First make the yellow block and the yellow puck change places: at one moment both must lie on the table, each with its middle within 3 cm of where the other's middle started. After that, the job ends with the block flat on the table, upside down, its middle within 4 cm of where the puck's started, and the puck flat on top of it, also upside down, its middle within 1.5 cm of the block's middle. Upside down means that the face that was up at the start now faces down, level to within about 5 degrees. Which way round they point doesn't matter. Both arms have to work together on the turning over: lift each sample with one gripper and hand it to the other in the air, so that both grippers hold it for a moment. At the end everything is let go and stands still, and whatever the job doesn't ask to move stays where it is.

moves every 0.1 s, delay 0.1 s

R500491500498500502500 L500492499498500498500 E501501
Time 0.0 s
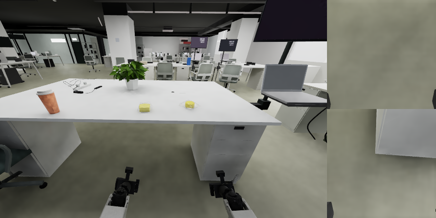C527 R586690361508564577599487501089e577655211 L444687364495562578599513496089e449655212 E500527

R498484499496500504500 L499484497496500497500
R497467500494501507500 L500466496493499494500
R497453502492503508500 L499453495491497493500
R496453501494505506500 L499450494493495494500
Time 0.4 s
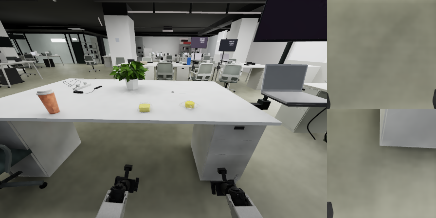C527 R586685359505570571600492501090e577655212 L445683361498569573600508495090e449655213 E500527

R493467504499503503500 L500467498497497497500
R495468499497504502500e593474513 L496468492495495498500e398471514
R500466495496508501500e580476516 L492463488494491500500e408471516
R497458496496510501500e560479520 L496455488495489500500e428474518
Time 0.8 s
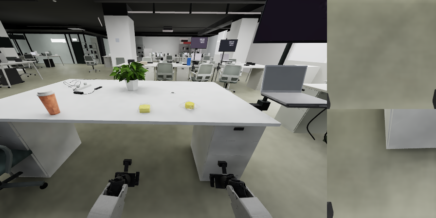C527 R587677360504572569600499494090e592656217 L450676363500571570600500500090e437656218 E500527

R491450499498510500500e537485523 L502449488496488500500e452481519
R488451499499510500500e517491522 L502449488497488500500e474488517
R486455500500508500500e505494520 L506452489498490500500e489492515
R485461501501505501500 L508456492500492500500
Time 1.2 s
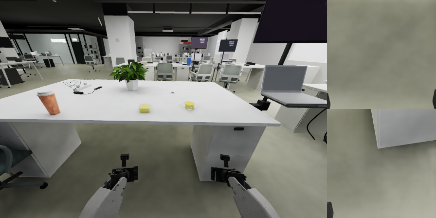C527 R587662360514574566598499481090e604652223 L449662359491574567599500513090e424652223 E500527

R487466502501503501500 L508461496502496500500
R488469501 L506469496503498500500
R491481500 L502481495498498501500
R492479499 L503477495497498500500e511473494
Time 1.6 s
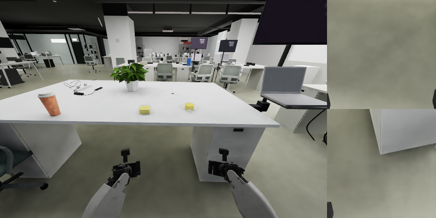C527 R582653360515573567597500477090e601652226 L452652357488572569598499518090e427652224 E500527

R492473499 L504470495
R490467500500499500500 L505467494
R489465500 L503465494501501501500
R493477499 L501476496498500501500
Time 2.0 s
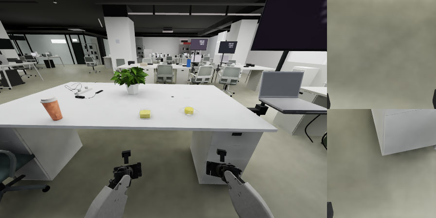C527 R580653362515573567597500477090e599651228 L455652359489572569598498518090e429652226 E500527

R494477499499499500500 L501476495497500501500
R491472499 L504472494
R489467500500498500500 L505467494
R488465500 L505465494
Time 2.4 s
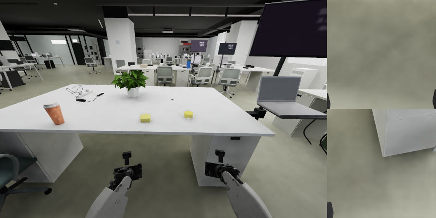C527 R578654364514573567598499480090e601651231 L456652358488572568598498520090e432652224 E500527

R488464500500498500500 L505466494500502501500
R493476500 L503477495498501501500
R492477500 L503477495
R492473500499498500500 L503472494
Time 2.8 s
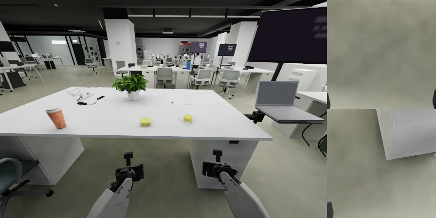C527 R573654360513573567598500482090e598652228 L456653354489572569599498517090e429653221 E500527

R491466500e499468502 L503467493
R489464500 L504465494499501501500
R488463500500498501500 L504465494500502501500
R492477500 L503477495498500501500
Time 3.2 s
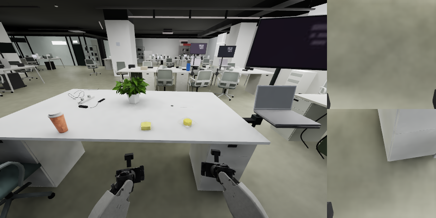C527 R568655365512573568599500483090e595654233 L455654357490572569599498516090e427655224 E500527

R493476500 L502476495
R493472500499499499500 L503473494498500501500
R490466500 L505468494
R488464500500498500500 L505464494498501501500
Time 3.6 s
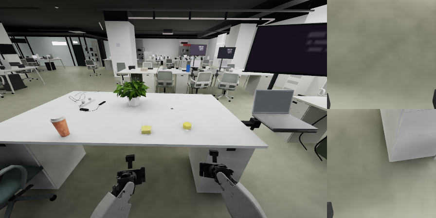C527 R571653366510573567599499486090e602651234 L463653356490572568599498517090e434652223 E500527

R489464500 L504465494500502500500
R493476500 L502477495498501501500
R492477500499499500500 L502477495
R490473499e499468502 L504472494
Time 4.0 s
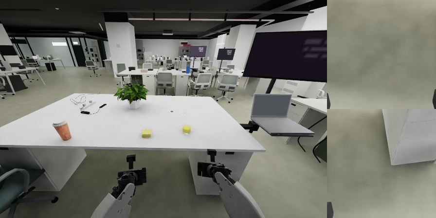C527 R565656362510573568599499486090e596654230 L461656352492572569599498514090e429655220 E500527

R489466500500498501500e500467503 L504467494
R488463501500498501500 L505465494499501501500
R489463500500498500500 L505465493
R489465500499498500500 L504466493500502500500
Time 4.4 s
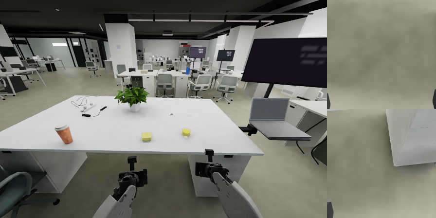C527 R562655362508573568599500488090e596654231 L462655350492572569599498513090e430655218 E500527

R493477499 L502477495497500501500
R494476500 L502477495497500501500
R493472500499499500500 L504472494
R489467499 L505467494498501501500
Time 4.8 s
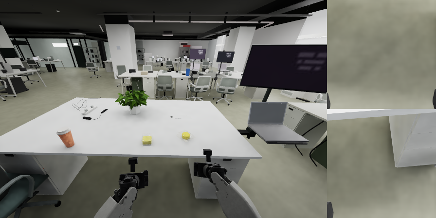C528 R561656361507573568599500490090e597654230 L465656347493572569599499512090e431655216 E500527

R490470499500498500500 L505470495
R492475500 L503475495
R495485500 L500484496
R497493500 L500493497
